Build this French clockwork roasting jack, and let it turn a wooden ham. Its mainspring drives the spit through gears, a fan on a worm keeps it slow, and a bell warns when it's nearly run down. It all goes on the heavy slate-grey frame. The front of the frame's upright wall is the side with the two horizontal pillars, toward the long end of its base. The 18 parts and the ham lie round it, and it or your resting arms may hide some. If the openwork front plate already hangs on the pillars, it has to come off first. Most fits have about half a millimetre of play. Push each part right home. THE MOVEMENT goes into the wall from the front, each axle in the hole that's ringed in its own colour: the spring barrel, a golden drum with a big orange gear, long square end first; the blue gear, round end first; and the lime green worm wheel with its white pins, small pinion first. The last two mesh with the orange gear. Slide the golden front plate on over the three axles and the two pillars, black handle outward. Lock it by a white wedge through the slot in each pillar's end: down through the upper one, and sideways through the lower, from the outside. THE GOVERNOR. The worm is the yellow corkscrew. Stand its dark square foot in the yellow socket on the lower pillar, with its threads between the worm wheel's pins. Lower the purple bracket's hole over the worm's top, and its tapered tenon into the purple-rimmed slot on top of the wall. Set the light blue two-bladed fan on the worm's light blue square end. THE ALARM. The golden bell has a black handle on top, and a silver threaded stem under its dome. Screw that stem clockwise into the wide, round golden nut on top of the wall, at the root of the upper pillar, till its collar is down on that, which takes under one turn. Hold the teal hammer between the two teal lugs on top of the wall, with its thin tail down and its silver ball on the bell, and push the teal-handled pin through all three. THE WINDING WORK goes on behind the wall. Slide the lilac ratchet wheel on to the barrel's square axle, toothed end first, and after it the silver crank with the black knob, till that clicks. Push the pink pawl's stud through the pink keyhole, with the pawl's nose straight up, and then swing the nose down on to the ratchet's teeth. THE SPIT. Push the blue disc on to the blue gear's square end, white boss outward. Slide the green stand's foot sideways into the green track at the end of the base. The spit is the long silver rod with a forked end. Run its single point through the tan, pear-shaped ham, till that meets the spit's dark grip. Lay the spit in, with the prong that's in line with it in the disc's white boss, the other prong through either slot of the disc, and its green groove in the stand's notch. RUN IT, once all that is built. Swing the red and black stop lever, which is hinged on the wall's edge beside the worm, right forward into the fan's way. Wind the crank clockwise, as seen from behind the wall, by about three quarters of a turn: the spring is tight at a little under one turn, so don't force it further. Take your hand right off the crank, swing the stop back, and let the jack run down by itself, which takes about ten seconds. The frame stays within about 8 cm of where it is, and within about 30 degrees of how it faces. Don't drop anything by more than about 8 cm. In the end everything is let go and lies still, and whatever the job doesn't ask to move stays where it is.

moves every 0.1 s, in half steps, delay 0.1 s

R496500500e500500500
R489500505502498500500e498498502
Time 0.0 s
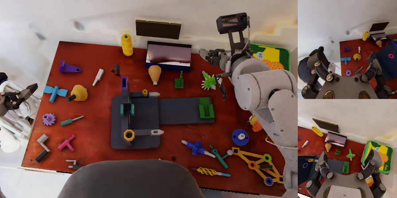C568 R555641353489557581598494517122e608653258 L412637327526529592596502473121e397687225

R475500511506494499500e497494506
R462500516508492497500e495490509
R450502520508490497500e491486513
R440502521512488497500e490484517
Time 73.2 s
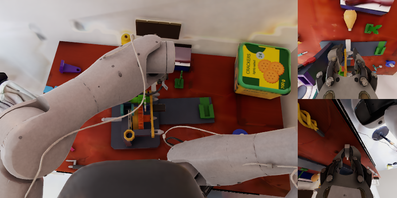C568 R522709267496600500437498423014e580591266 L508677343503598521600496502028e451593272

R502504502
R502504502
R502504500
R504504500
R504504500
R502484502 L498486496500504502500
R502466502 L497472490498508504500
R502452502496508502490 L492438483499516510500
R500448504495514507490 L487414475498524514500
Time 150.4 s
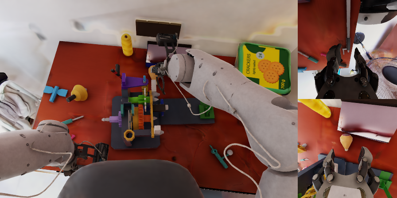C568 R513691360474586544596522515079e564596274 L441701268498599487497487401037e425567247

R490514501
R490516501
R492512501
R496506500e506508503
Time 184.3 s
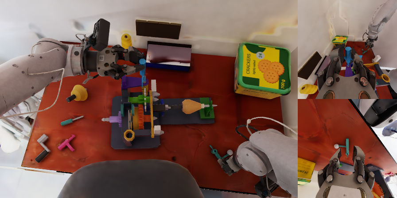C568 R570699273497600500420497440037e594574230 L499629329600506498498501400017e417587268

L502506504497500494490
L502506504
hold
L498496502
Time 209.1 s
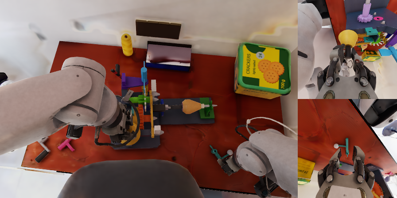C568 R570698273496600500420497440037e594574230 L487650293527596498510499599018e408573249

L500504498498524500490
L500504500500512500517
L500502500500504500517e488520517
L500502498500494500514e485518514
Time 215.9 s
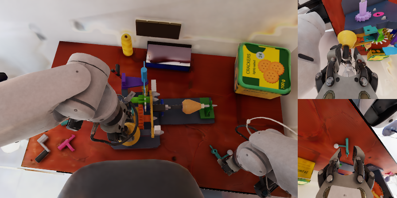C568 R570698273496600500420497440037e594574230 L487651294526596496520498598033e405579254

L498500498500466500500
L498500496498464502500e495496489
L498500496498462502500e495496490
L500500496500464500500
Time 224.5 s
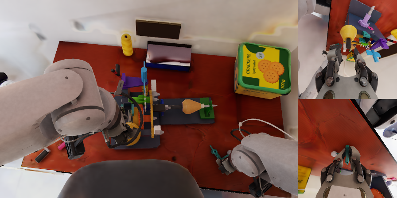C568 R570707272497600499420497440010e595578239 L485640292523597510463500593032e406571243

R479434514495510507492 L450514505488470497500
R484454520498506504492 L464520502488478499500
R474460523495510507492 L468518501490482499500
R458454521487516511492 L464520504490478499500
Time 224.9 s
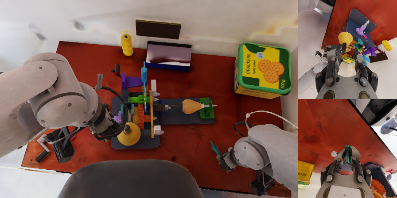C568 R566697274493600495417491445010e594575233 L476642293523597507448506585032e402572241

R457452529489516511492 L460522502488476499500e487502487
R457452529489516511492 L462522502488476499500e489500487
R455450527487518511492 L458522505488474499500
R457454527487516511492 L462520504488478499500
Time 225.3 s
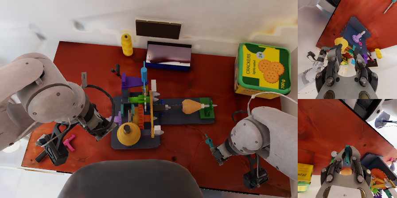C568 R557688278483598486412479458009e592574234 L468646293522597503434513574032e399573240

R459456527487516511492 L462522502488478499500
R455452527485518512492e482496518 L460524502488474499500
R457456527487518511492e480496516 L462522502488476499500
R459458527487516509492 L462522502488478497500
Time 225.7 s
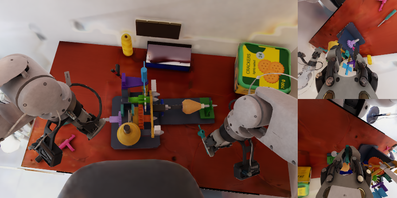C568 R548678283472594479410467472009e590574237 L460650294522597499423518561032e395575239

R454454525485518512492 L458524503488476497500
R458458525487516509492 L462522502488476499500e491502489
R457458527485516510492 L462522500488476499505e495500490
R453454527483518510492 L458522505488474499505
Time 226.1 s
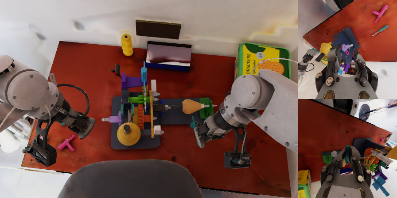C568 R539669287462588473410457488009e588575241 L452655293524597495414524546033e392577238

R456460525485516510492 L462520506490476499500
R456460525485516510492 L462520506490476499500
R453456527483518510492 L458522505488474499500
R458460525485516510492 L462520504488476499500
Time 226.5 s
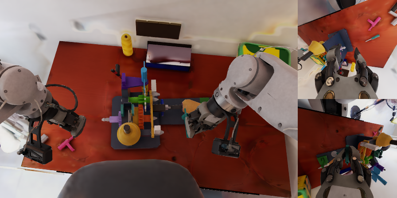C568 R530660292451581468413450505009e585576246 L444659294525596492408526528037e389579236

R456462523483518510492 L460522502488476497500
R450458524479520510492 L454526503486472498500
R462466520485514508492 L464522504488476499500e498502498
R462468518485516510492 L464522504488476499500e500498500
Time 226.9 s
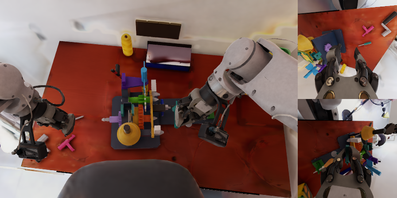C568 R520652297441573465420446525009e582577251 L436664294528595488405529507037e386582236

R452458519479522512492 L456524507488470499500
R465472514485514510492e510516515 L468518505492478499500
R467474512485514510492e516518514 L473518507492476499500
R455462515477522515492 L469524507488468499500
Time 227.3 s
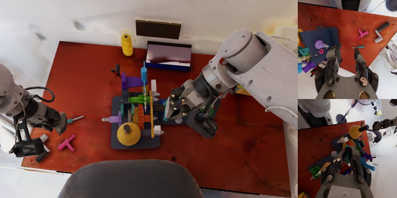C568 R513646300432565465427445540009e581579253 L430668294530594486405529491037e385583236

R451458515475524515492 L465530510486462500500
R453464515473524515492 L471528509488462499500
R457470511473522515492e515518512 L477526511490462499500
R461474510473520515492e517520512 L483526510490464499500
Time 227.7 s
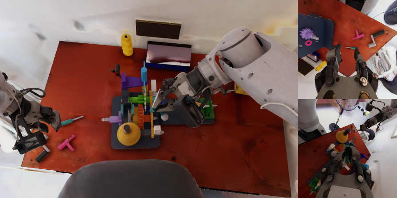C568 R504638303420550467442447562009e582581255 L424673295534593487411528464037e383585236

R467476508472520519492 L487526509490464499500
R470484505472520517492 L491526511490462499500
R474490503472518517492 L491526511490462499500
R478494504472516519492 L491526509490462499500
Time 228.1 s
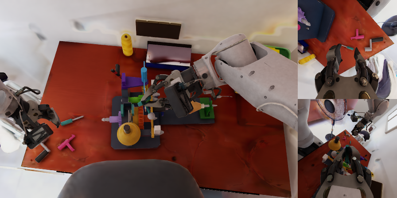C568 R497633304410533471458455579009e585584257 L423677297537592490424524439037e381588236

R482500504470516519492 L491524509490462501500e504496504
R482502504470516519492 L493524509490464501500e511488507
R482502502472516519492 L489526507490464501500
R482500502472516519492 L489526509490462501500
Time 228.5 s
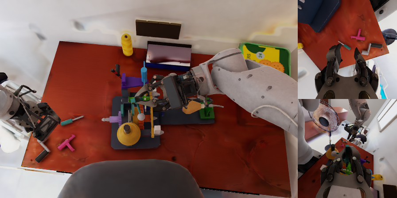C568 R492632306403512479476469592009e586587259 L422682300539592496447519418037e382588237

R484500502472516519492e495504507 L491526507490462501500e515486510
R482500504472518519492e493504507 L493524509490464499500e526476515
R480504502470516519492 L487526507490464503500
R480504500470514519492 L487526509490462503500
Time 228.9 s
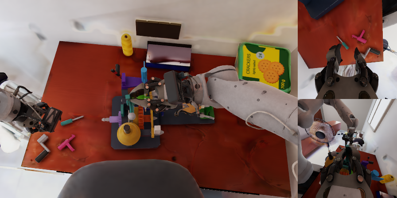C568 R489631307401496489490484598009e586588261 L421686302540592500468514406037e384586239

R486516500479510512492 L491526507490464501500e528480521
R492526497489506507492 L491526507490464501500e535476526
R496518498494502503492 L487528505488462503500
R498506498 L489528505488464501500
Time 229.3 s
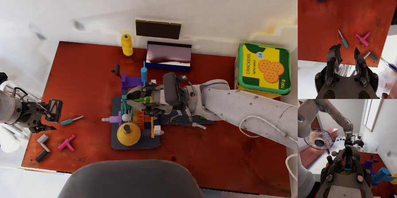C568 R486634307401487497497496600009e585591263 L420691304539592505495508400037e388584242

L490526505490466501500
L489524505492468501500
L492518503494478501500
L494516503494482501500e520494518
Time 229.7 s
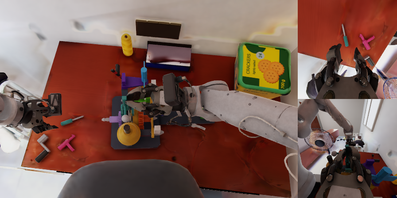C568 R486635307401487497497497600009e585591263 L419695306537592509519502402037e391582245

L496514504494482501500e520494518
L494514503494484503500
L492512503496484502500
L494510503496486500500
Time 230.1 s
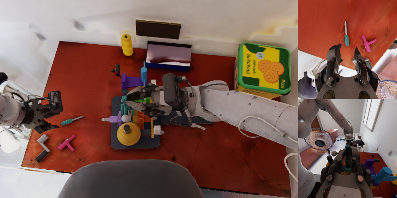C568 R486635307401487497497497600009e585591263 L419698307536593510531498405037e394582248

L496510500496488500500
L498508502498492500500
L498504500
hold
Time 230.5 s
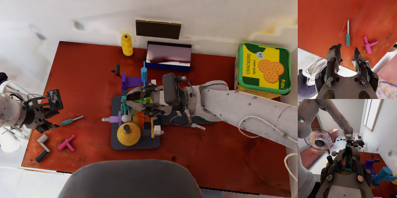C568 R486635307401487497497497600009e585591263 L418699308535593511538497407037e395582249

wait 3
R498504500501500494492
R496508500501500488492
R496508500500500486492
R496510500500500486492
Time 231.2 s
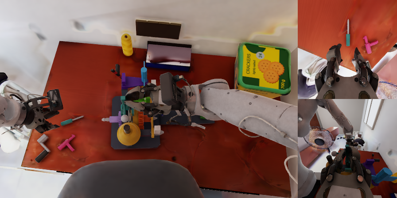C568 R485635307400492497497497600009e584589262 L418699308535593511538497407037e395582249

R496510498500500486492
R496510498500500484492
R496510500500500484492
R494510501500500484492
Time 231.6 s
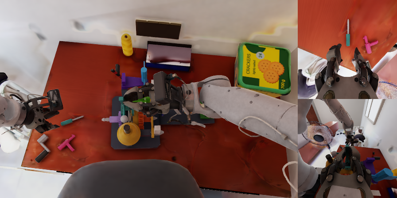C568 R484637307400503497497497600009e582586260 L418699308535593511538497407037e395582249

R498512500501500492492
R500514500
R502518502
R502518502
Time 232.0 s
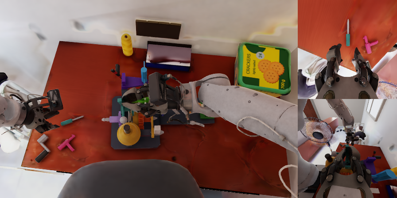C568 R484639307400508496496496600009e580584260 L418699308535593511538497407037e395582249

R502516502
R502518502
R500514502
R498510502498502502492
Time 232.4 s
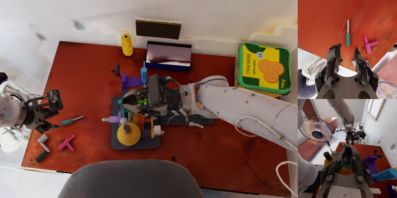C568 R483641307400508496496497600009e580585261 L418699308535593511538497407037e395582249

R502506502499502508492
R506506499499500512492
R508510499497500512492
R508510499497500512492
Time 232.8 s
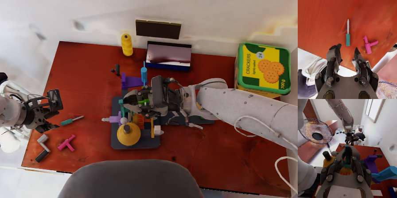C568 R484642307400501497497496600009e581588263 L418699308535593511538497407037e395582249

R508512499499500512492
R510514499499500512492
R510514501497500512492
R510516501498500514492
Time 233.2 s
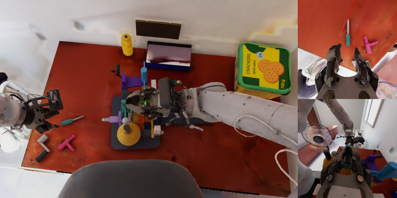C568 R486642307400491497497496600009e583593266 L418699308535593511538497407037e395582249

R506520499499500508492
R500500500
R500500500500500500492
hold
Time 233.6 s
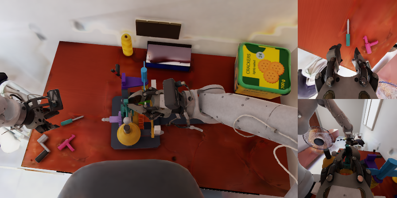C568 R487642307401486497497497600009e585596267 L418699308535593511538497407037e395582249

hold
hold
hold
R498504500499500492492
R494504499500500482492
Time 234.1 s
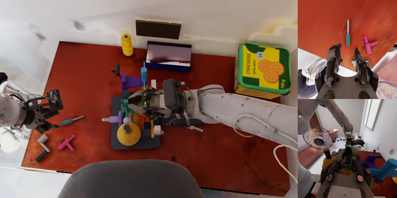C568 R486642307401486497497497600009e584596267 L418699308535593511538497407037e395582249

R492502497500500478492
R491502495500500478492
R492500497500500478492
R492498497502500478492
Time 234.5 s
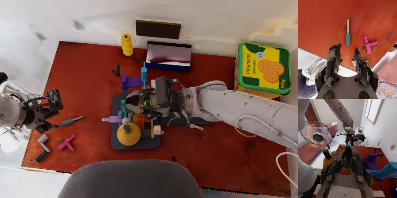C568 R485643307400500497497498600009e582590264 L418699308535593511538497407037e395582249

R496500498501500490492
R496502498
R500504500499500508492
R504502500499500512492
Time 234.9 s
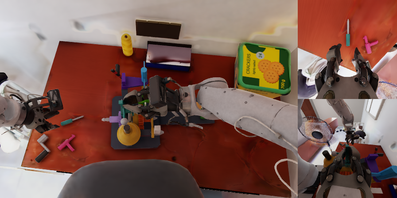C568 R484643307400506497497498600009e580587262 L418699308535593511538497407037e395582249

R506504499499500512492
R506504499499500512492
R506504501498500514492
R508506501498500514492
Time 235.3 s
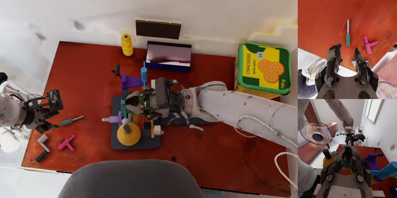C568 R485643307400498497497497600009e582591265 L418699308535593511538497407037e395582249

R508508501500500514492
R510506499500500516492
R506508501499500510492
R502512502
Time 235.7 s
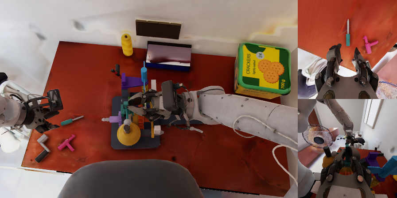C568 R487645307401488497497497600009e584596268 L418699308535593511538497407037e395582249

R500506502
hold
hold
hold
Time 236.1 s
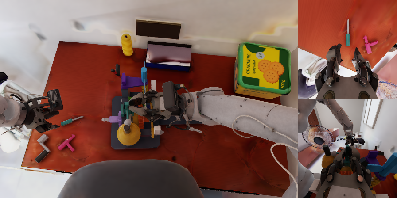C568 R487646307401487497497498600009e584598269 L418699308535593511538497407037e395582249

R500500500498498504492
R500498500499494508492
R498500500499496506492
R498498500e512518503
R498498498e514512500
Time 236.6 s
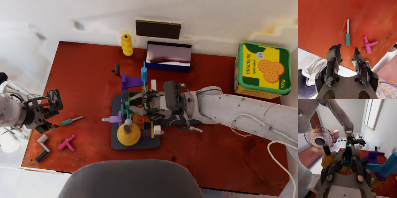C568 R487646307401484495495498600009e585600270 L418699308535593511538497407037e395582249

R498496498
R498496498
R498496498
R498496498
R498496498
R498496498
R498496498
R498498498500502500492
R498498498500504496492
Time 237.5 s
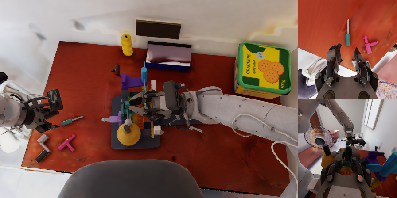C568 R487646307401484495496498600009e586601270 L418699308535593511538497407037e395582249

R500496498
R500496498
hold
hold
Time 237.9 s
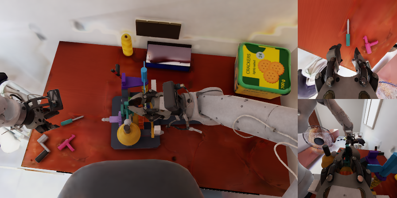C568 R487646307401486497497498600009e586600269 L418699308535593511538497407037e395582249

hold
hold
R500498498500498504492
R500498498501496508492
R500500500501496506492
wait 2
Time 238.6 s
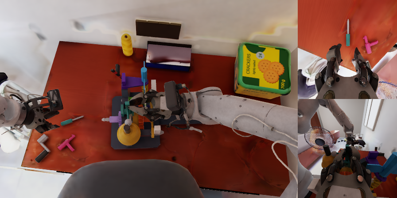C568 R487646307402483495495498600009e586602270 L418699308535593511538497407037e395582249

Re508510501
Re508510501
hold
hold
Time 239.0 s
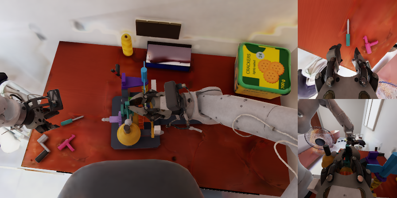C568 R487646307402483495495498600009e587603270 L418699308535593511538497407037e395582249

hold
R500498498 L504514504
R502498498 L511528505
L510522503
L508520503
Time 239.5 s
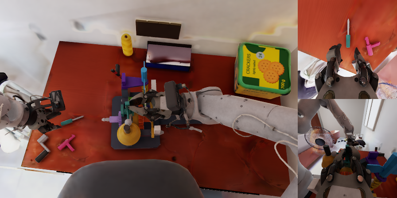C568 R487646307402483495495498600009e587603270 L419703308535593511538496408037e395584251

L507520507
L508520503
L508516503498502498500
Re508510499 L506510503
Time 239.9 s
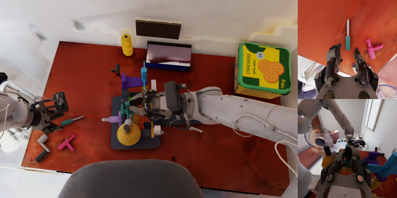C568 R487646307402482495495497600009e588603270 L421707309535593510538496407037e396586254

Re510510499 L504508504500500500495
L506510503502500500495
L506512503
L506510501
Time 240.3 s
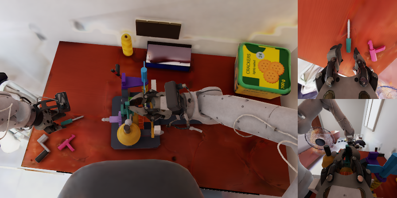C568 R487645307402482495495497600009e589604269 L421709309535593510538496407033e396587255

L504506502500502500468
L502502504500500500468
L502500504500500500481
L502500502500500500488
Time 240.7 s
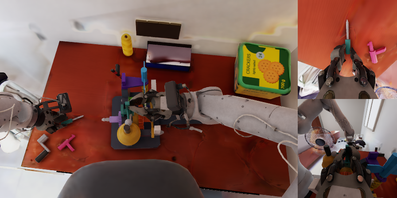C568 R487645307402482495495497600009e589604269 L422710309535593510538496407013e396588256

L500500502500502500488
L500500502500500500488
hold
hold
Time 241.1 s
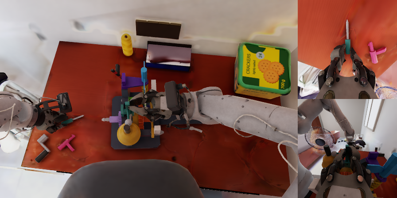C568 R487645307402482495495497600009e589604269 L422710309535593510537496407013e396588256

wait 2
R500502502 L500480500
R500504502 L500462500
L512442501504504502490
L522434498506508501490
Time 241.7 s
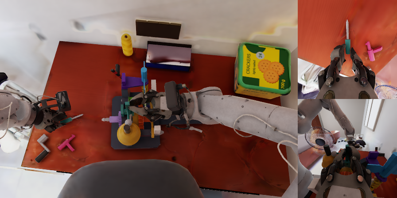C568 R487646307402482494495498600009e589604270 L422705309535593510537496407013e397585254

L522448498504506500490
L528454497504508502490
L540450494506512503490e504472467
L550440495508514501490e504470463
